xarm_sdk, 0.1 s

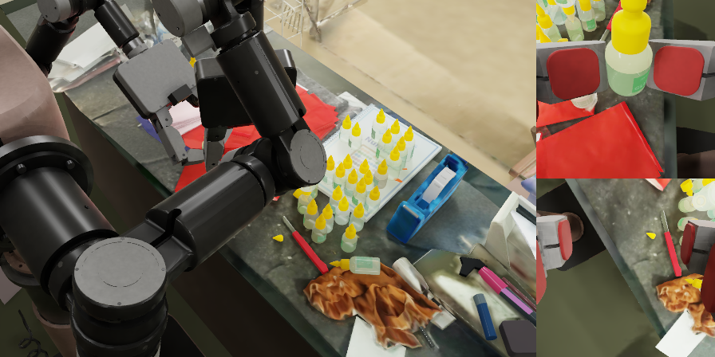R 347 -173 230, 8 12 -99, 86 -52 0, 106. L 368 -47 130, 12 -78 -61, -99 -16 2, 0. Camera -62 -719 986, 42 50 -76, 76 -64 0
right.set_servo_cartesian([347.0, -172.7, 230.4, 179.8, -8.0, 58.9])
right.set_gripper_position(850)
left.set_servo_cartesian([367.6, -47.4, 130.2, 178.1, -52.3, -79.2])
left.set_gripper_position(0)

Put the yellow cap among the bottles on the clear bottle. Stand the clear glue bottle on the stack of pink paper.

right.set_servo_cartesian([347.0, -172.7, 230.4, 179.7, -7.9, 58.8])
left.set_servo_cartesian([389.1, 7.5, 91.6, 175.8, -50.2, -76.0])
